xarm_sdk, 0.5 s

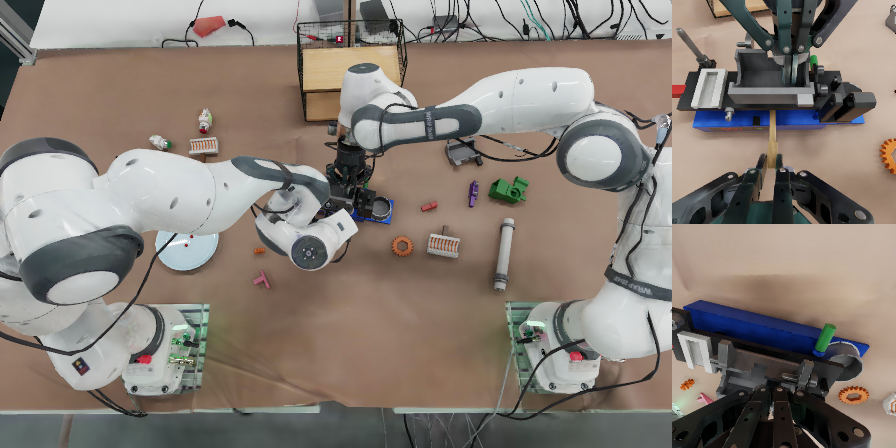R 381 18 96, -41 9 -91, 1 -100 -10, 0. L 277 65 63, 44 -8 -89, -20 -98 -1, 12. Camera -57 34 1055, 33 2 -94, -1 -100 -2
right.set_servo_cartesian([380.9, 18.5, 95.6, -173.8, 24.0, 3.2])
right.set_gripper_position(2)
left.set_servo_cartesian([277.4, 65.2, 62.7, -179.6, -26.9, -11.4])
left.set_gripper_position(121)

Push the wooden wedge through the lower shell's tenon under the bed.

right.set_servo_cartesian([380.8, 17.4, 91.7, -173.8, 24.3, 3.3])
right.set_gripper_position(1)
left.set_servo_cartesian([283.2, 64.1, 60.8, -179.4, -26.8, -12.1])
left.set_gripper_position(0)
